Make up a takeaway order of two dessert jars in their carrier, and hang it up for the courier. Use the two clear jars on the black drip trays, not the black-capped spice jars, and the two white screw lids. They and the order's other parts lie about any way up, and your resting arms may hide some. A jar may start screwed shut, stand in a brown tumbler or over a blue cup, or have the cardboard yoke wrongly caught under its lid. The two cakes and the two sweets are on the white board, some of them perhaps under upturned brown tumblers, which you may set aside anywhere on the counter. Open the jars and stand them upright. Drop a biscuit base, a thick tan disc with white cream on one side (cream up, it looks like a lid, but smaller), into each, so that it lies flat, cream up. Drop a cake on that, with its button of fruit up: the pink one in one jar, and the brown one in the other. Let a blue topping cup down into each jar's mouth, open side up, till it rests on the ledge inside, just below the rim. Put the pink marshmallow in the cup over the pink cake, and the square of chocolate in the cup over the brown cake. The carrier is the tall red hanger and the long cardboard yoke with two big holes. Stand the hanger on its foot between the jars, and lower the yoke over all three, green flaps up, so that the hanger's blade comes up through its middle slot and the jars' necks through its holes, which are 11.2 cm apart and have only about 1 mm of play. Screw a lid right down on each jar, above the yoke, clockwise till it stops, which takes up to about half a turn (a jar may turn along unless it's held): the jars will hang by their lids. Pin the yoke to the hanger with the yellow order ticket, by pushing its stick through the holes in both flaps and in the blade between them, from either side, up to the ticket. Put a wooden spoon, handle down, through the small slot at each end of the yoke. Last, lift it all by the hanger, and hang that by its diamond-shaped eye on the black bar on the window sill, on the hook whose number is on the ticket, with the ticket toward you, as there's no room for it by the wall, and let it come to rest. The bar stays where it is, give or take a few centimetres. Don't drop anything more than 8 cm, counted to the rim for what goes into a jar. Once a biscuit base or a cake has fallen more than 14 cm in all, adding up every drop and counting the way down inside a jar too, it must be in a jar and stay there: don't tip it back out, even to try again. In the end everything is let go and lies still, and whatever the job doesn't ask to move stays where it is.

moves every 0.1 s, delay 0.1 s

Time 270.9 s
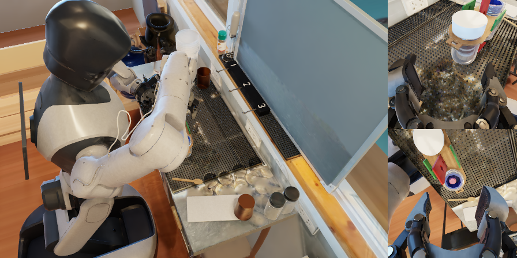C552 R491717440505599514598497483068e481644353 L472749476579518441440498420087e363693540

Re493493501 L514481533506508504500e494506497
Re491492502 L514481534507509505500
L514485535509507508500
L515490534512505511500
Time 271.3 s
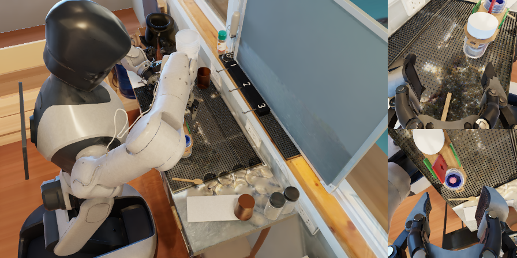C552 R491717439504599514598498482068e479643353 L476742488568530433430498429087e360693539

L512495527513502512500
L511499523514500513500
L507503518513499513500
Re494494502 L507504517513498513500
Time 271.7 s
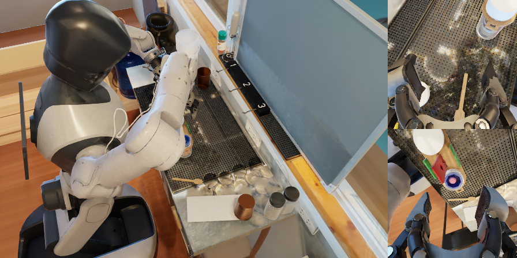C552 R491717440505599514598498482068e478642353 L479742498557554439428497430087e367689541

Re493493503 L507506516513498513500
L507505516514498513500
L506506516514497514500
L507506515514498513500
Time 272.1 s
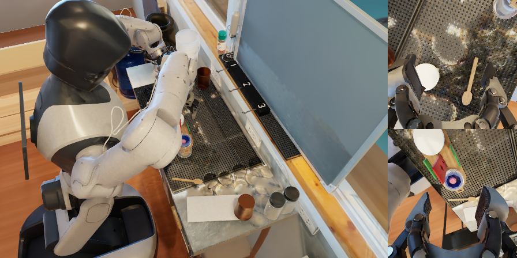C552 R491717440505599514598498482068e477641354 L481746505545576453431496427087e376683543

L507507515514498513500
L506507515513497514500
L505507515513498514500
Re494495502 L505507516514498514500
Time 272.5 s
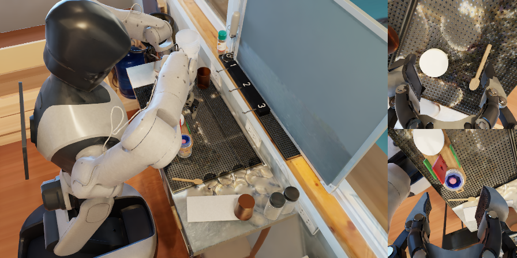C552 R491717440505599514598498482068e477641354 L483749511530591470435497424087e389674542

Re494495503 L505507515513497513500
L505506512511498511500
L503506510508499509500
L502504505504499505500e513500497
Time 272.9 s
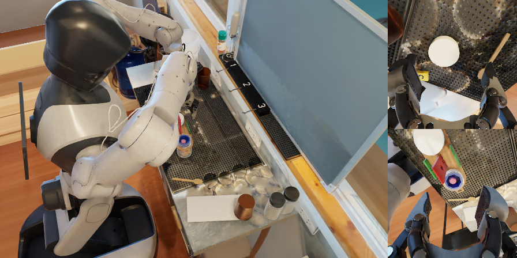C552 R491717440505599514598498482068e475639354 L485751517514598487437499422087e401668539

L501504505504498504500e510502498
L501504505504499504500
L502503504504499505500
L502503504504499505500
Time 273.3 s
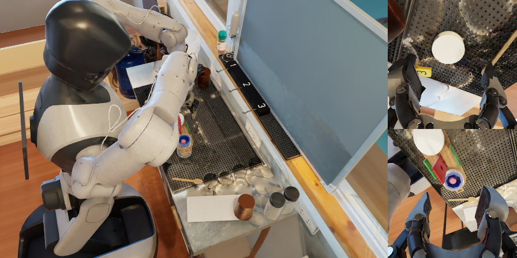C552 R491717440505599514598498482068e475639354 L485753519508599493439500421087e407667537

Re495496502 L502503504504499504500
Re495496502 L501504505504499504500
L500503504503499504500
L500502502
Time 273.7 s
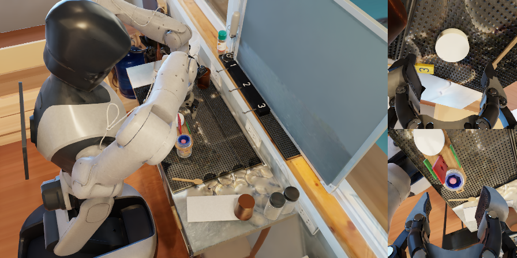C552 R491717440505599514598498482068e474638354 L486753521502600499439500421087e411666535

hold
hold
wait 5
L500510499500497500500
L500518499500495500500
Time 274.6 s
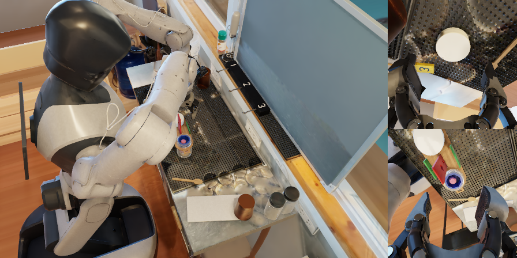C552 R491717440505599514598498482068e474638354 L486754521501600500441500420087e413666535

L499519499500496500500
L499515499
L499512499500499500500
L499510499
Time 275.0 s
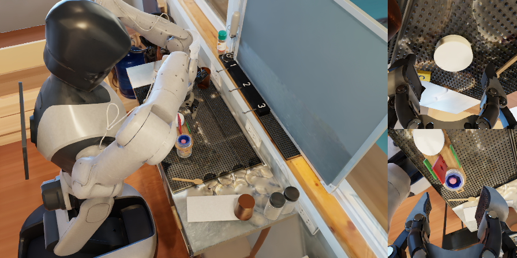C552 R491717440505599514598498482068e474638354 L486761521501600500445500416087e414668535

L500506499
L500505500
L501505500
L500506500
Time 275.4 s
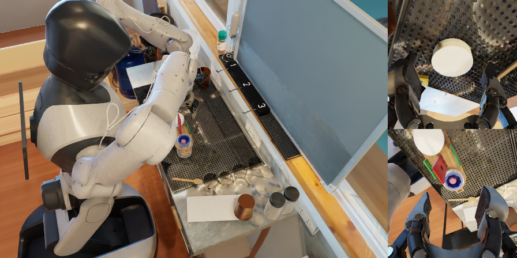C552 R491717440505599514598498482068e474638354 L486763521501600499445500416087e415669535

L501505500
L500505500
L501505500
L500503500500500500460
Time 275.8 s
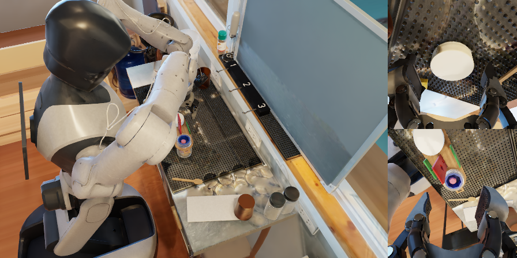C552 R491717440505599514598498482068e474638354 L486766520501600499445500416087e415670535

L500501501500500500460
L501500501500500500460
L500500500500500500460
L500500500500500500460
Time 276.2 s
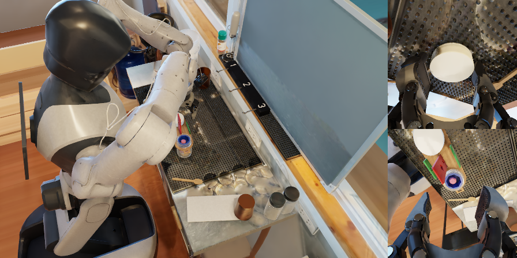C552 R491717440505599514598498482068e474638354 L486766521501600500446500416060e415670535

L500500500500500500460
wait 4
R512503499506499499500 L500485500
R525506498512498497500 L500470499
R520506496509499499500 L503473499
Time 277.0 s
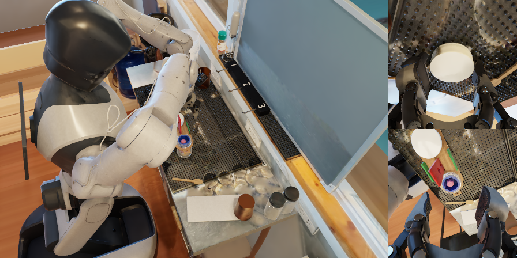C552 R495717440507598520599496484068e475640352 L485763521500600500446499416060e415669535

R520506496510499500506 L506477489
R527507498515498498506 L505476479
R520507495510500500500e512519475 L506480483
R520508494510499500500e512523474 L506488480
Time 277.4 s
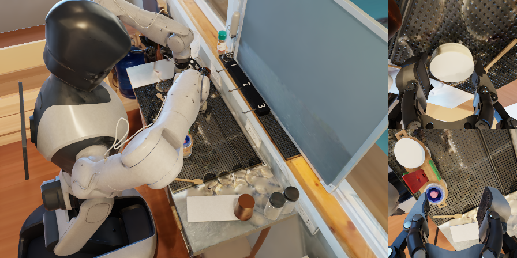C552 R504719439509593537599496486072e478645341 L486754516500600499446500416060e415665533

R527509496515497498500 L507491471
R529513489519499499506 L509489463e515485485
R526516484519499499506 L509489465e515484483
R520519479519499499500 L509489467
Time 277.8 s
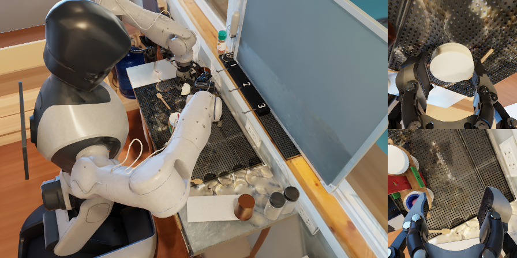C552 R515723437511582557599494489076e482656329 L489750505500600499446499416060e419661529

R516521477519499500500 L508489466
R508523473519499500500 L508489465
R504523471519500500500e483557455 L508489465
R495522471518500501500e476556458 L509489465500502499490
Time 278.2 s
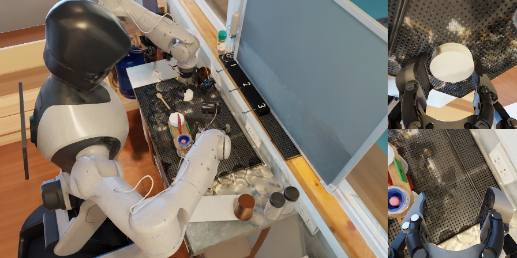C552 R521730428511563577599493492078e479673312 L492746491500600499446500416060e425657523

R490521471517500502500 L510489465
R484520472514500502500 L509489465e515488477
R483518472513501501500 L509489466e515488475
R479515474512501501500 L510489468
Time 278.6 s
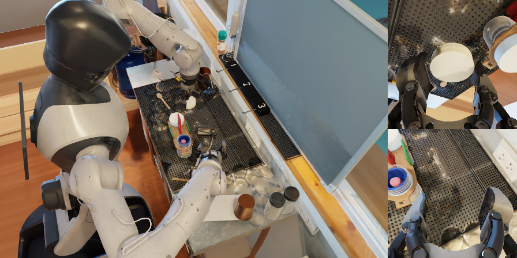C552 R516738417509545589600494493078e467692298 L495743477500600499445499416060e431654515

R478515475511501502500 L510489466
R476512477511501502500 L510489465
R474511478510501502500 L510491465
R472509480509501503500e453522494 L511494465
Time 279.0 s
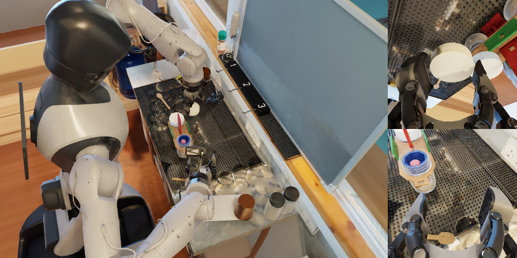C552 R506743408508531595600495493078e450707291 L499739463501600500445500416060e437652506

R472507480509501503500e455514496 L511496465e514497470
R471509481508501502500 L511497465e513497468
R471510482507502502500 L511498466
R476512498506501502500 L502499466
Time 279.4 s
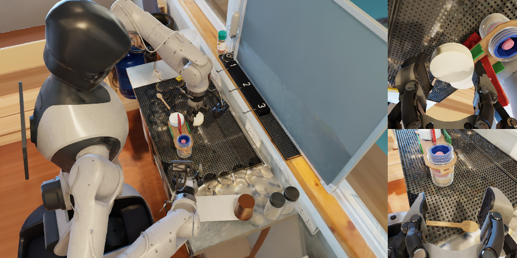C552 R494746400507520598600498493078e434714290 L503737449501600499445500416060e443651495

R481516512506501502500e504495499 L492500466
R489515525503500502500e531489497 L482501470
R494518531 L475501474
R497509520 L483500485
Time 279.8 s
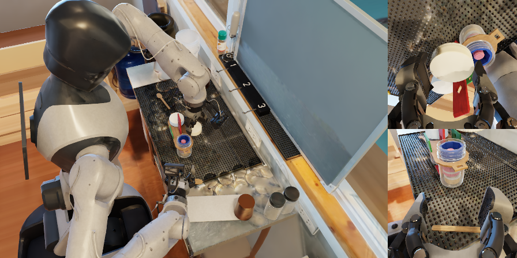C552 R489752406509513599600501491078e435713290 L499738437501600499446500416060e445651489

R498507517 L485500488500502500490
R502508520 L483500487e494490494
R499509520 L481500486e494490493
R498506511 L490499493
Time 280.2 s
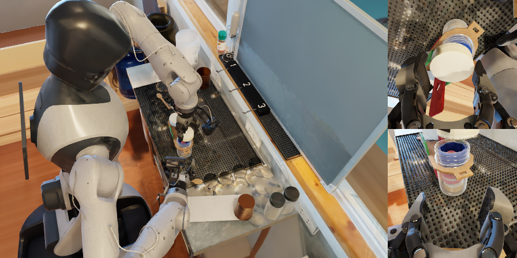C552 R489755414508513599600502491078e450710291 L492738431500600499445499417060e443648487

R503502509 L497499497
R503504510
R503503511
R503502509
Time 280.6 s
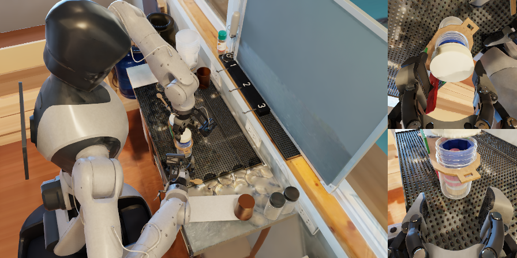C552 R488757418507514599600501493078e451715293 L490738430500600500445500417060e442647486

R503503507
R502503505
R501503505
R501503505
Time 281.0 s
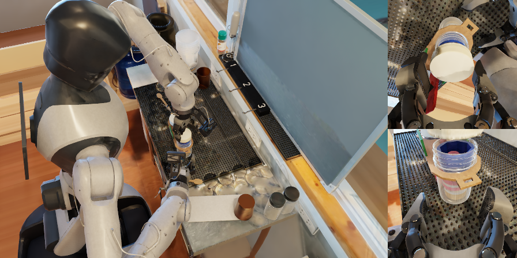C552 R489758421507514599600501493078e449722295 L491738430501600499445500417060e442647486

R501503505
R501503504
R501502502 Le498496496
R501502500 Le498496496
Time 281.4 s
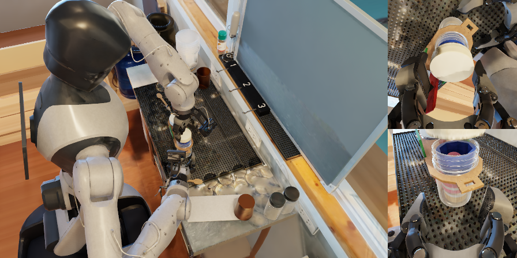C552 R489758423507513599600501492078e448724296 L490738430501600499444500417060e442647486

R501502500 L500500502
R501502500
R500502500
R500503499
R500503499
R500502500
hold
R500502500
R500502500
R500502500
hold
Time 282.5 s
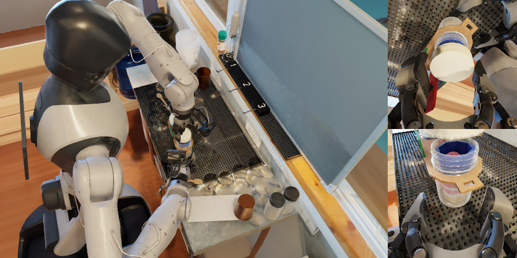C552 R489758423507514599600501492078e448725296 L490738430501600499444500417060e442646485

hold
hold
R501502507 L501506501500500501490
R502502514 L501511501500500502490
R502499517 L500512500
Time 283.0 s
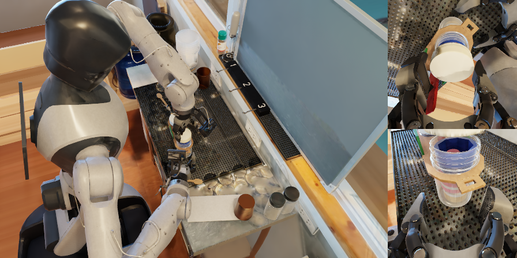C552 R489760424507515599600501492078e448727297 L490739430500600499444500417060e442646485

R502499515 L501509500
R502499513 L501507500
R501499507 L500505500
R501499506 L500504500
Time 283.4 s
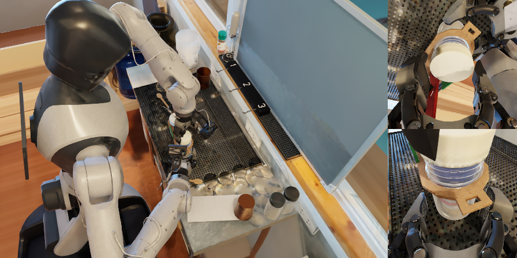C552 R490760430507514599600501492078e448734301 L491742430499600499445499417060e443648485

R501500506 L500504500
R501499506 L500504500
R501500505 L500504500
R501500505 L500504500
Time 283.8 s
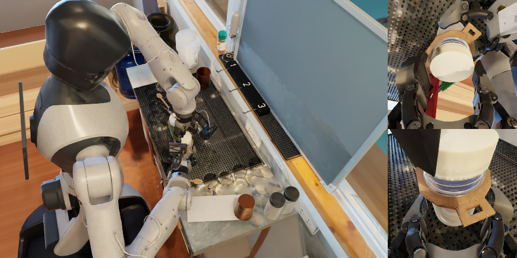C552 R490760432507514599600501492078e448737303 L491743430499600499444499417060e444649485

R501500505 L500504500
R500500505 L499504500
R500500503501500499460 L499503500
R501499501501500500460 L500502500
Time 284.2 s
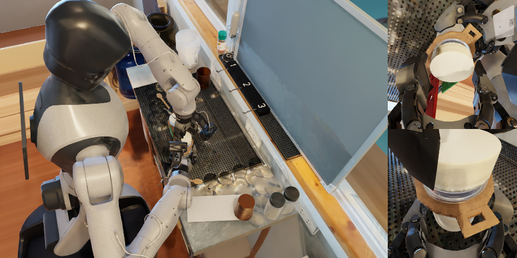C552 R490760434507514599600501492072e448739304 L491744430499600499445499417060e444649485

R501498500501500500460
R500498500500500500460
R500498500500500500460
R500498500501500500460
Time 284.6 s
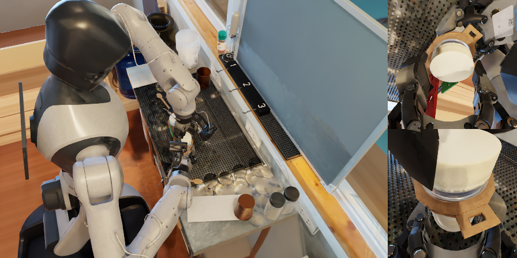C552 R490761434507514599600501492062e448739304 L491744430499600499444499417060e444649485

R501498500
R501498500
R501498500
R501498500
R501498500
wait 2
L499500501500508500490
L499502501500515500490
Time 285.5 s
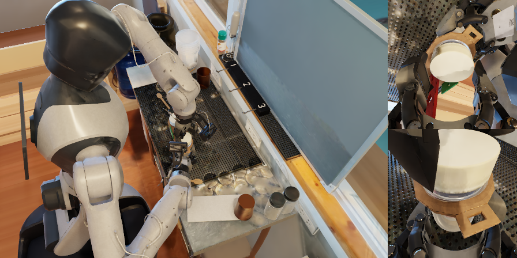C552 R490760434507513599600501493062e448739304 L491745430499600499442499418060e444649485

L499503501501517500490
L499503501501518501490
L499503501501518501490
L499504501500517500490
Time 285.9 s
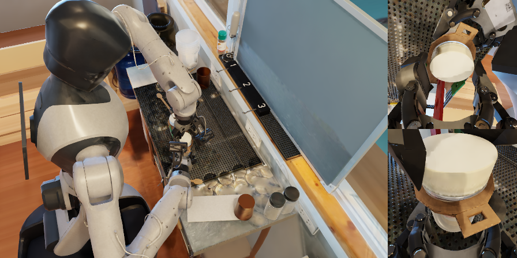C552 R490760434507513599600501492062e448739304 L491746430499600500424499435060e445650484

L499505500500517500490
L498504500500517501490
L498502500500518501490
L498502499500518500490
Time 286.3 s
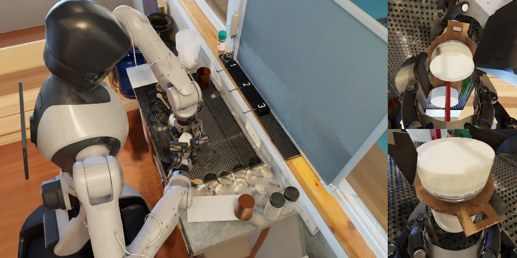C552 R491760434508513599600501492061e448739304 L491746430499600500410499457060e445651485

L498502500500517500490
L498502500500517501490
L498501500500518501490e503507506
L499500499500518500490e503507507
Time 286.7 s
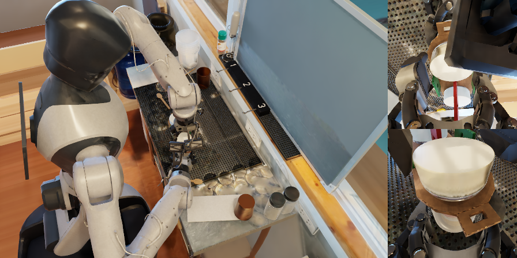C552 R490760434507513599600501492061e448739304 L491746431499600501402499482060e446651485

L499501499499517500490
L499501500499517501490
L498502500500517501490
L498502500500518500490
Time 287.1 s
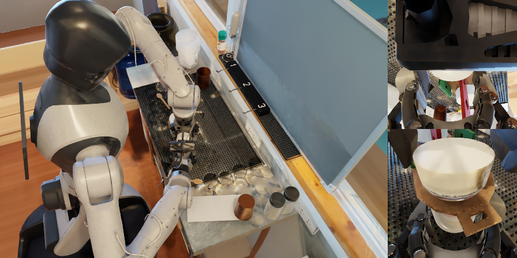C552 R490760434508513599600501492061e448739304 L491746431499600501400499508060e447654487

L498503500500518500490
L498502500500517501490
L498502499500510501490e504510507
L498502499500503501490e503508505
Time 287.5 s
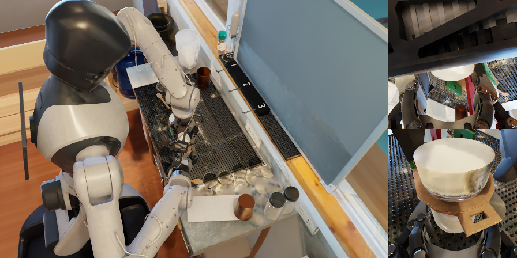C552 R491760434508513599600501492061e448739304 L491746431500600502405500531060e448656489

L498502499
L498501499
L500500500
hold
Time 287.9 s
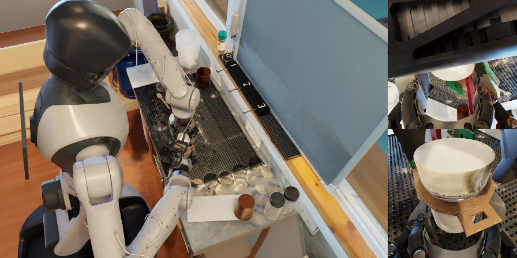C552 R491760434508513599600501492061e448739304 L491746431500600502406499533060e448657490

hold
hold
hold
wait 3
L500500500500500499514
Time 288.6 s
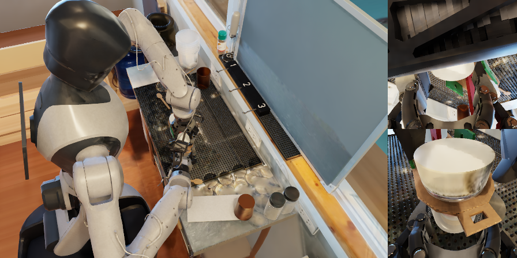C552 R491760434508513599600501492061e448739304 L491746431499600502406499533060e448657490

L500500500500500499507
L500500500500500500505
R502502499
R502502500
